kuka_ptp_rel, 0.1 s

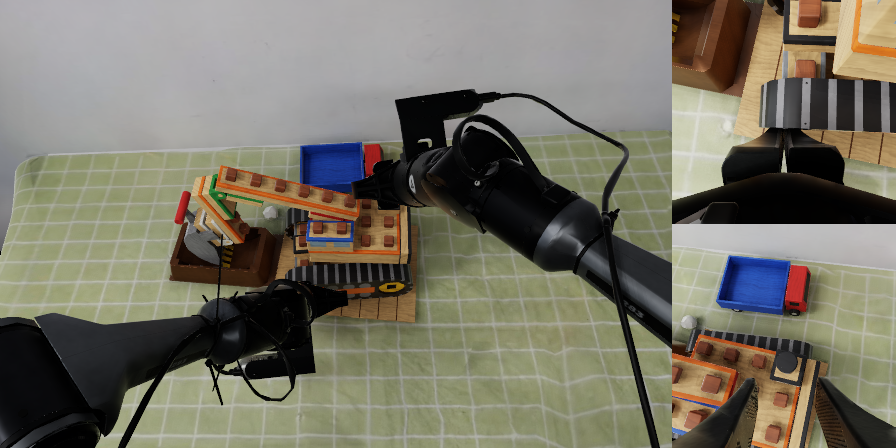R joints 37 98 -82 -20 44 41, 394 -53 213, 58 19 -79, 22 -97 -7, 36. L joints -44 104 -52 47 30 89, 311 92 37, 48 5 -88, 10 -99 0, 0. Camera 13 -3 711, 54 5 -84, 1 -100 -5

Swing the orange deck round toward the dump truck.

R: GRIP(36.2)
L: PTP_REL {A1 0.08, A2 0.04, A3 -0.02, A4 0.00, A5 -0.04, A6 0.05}
